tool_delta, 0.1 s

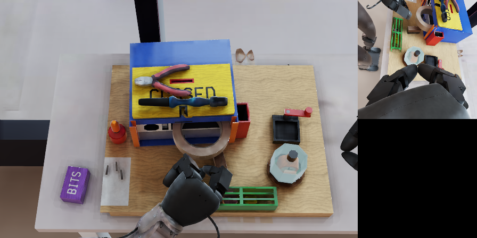R 260 703 290, -62 74 26, 2 -31 95, 0, tips -9 74 122, -9 82 120, -47 34 57. L 34 810 304, 22 62 75, 88 -46 13, 0, tips 20 74 116, 24 80 120, 51 33 44. Camera 892, -1 89 45, 100 1 0

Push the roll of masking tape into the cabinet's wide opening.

R500500500500500500500t500500500i500500500 L498496502502499499500m500500500
